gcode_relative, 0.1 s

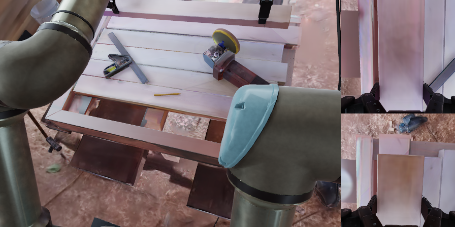R 785 -40 202, 0 -1 -100, -100 -2 0, 70. L 776 458 193, 0 -2 -100, -100 -1 0, 70. Camera 152 -27 768, 38 26 -89, 29 -94 -16

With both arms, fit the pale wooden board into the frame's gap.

T1 G91 G1 X-2.0 Y-0.2 Z5.4 A0.0 B0.0 C0.0 S30.2
T2 G91 G1 X-1.9 Y-0.3 Z5.3 A0.0 B0.0 C0.0 S29.5
